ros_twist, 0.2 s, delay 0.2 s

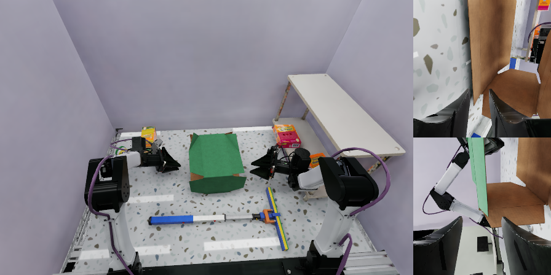R 358 -157 136, 35 93 -5, -8 -2 -100, 52. L 433 181 68, 31 -83 -46, 3 -48 88, 27. Camera -89 68 812, 68 -4 -73, -6 -100 0

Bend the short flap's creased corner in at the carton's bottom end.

right_twist: {linear: {x: -0.002, y: -0.001, z: -0.005}, angular: {x: 0.00, y: 0.02, z: 0.01}}
right_gripper: {position: 0.052}
left_twist: {linear: {x: 0.000, y: 0.000, z: 0.000}, angular: {x: 0.00, y: 0.00, z: 0.00}}
left_gripper: {position: 0.028}
